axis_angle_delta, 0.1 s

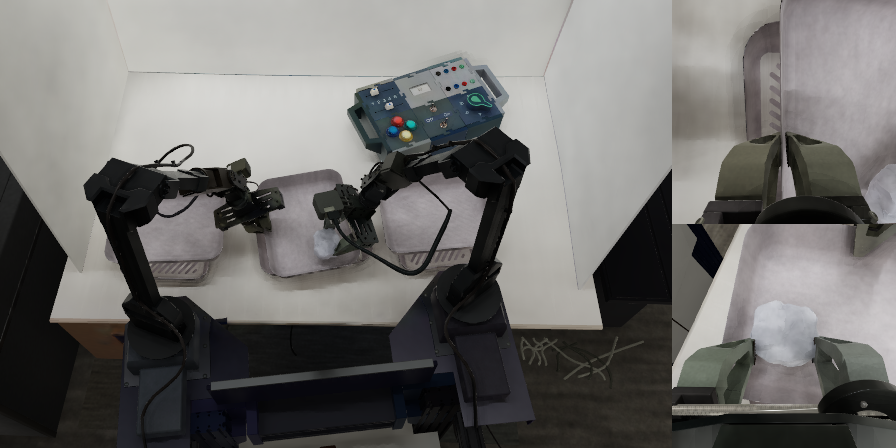R 192 -50 93, -13 52 -84, 97 23 -1, 50. L 254 90 71, 2 -32 -95, 7 -95 32, 2. Camera -425 15 1233, 50 -6 -86, -12 -99 0

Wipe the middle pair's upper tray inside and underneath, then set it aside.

right position: 0.6 0.0 0.6; rotation: 0.03 0.21 0.98 0.6; gripper: 3.0
left position: -0.4 0.2 -0.4; rotation: 0.43 0.61 -0.66 1.1; gripper: 0.0
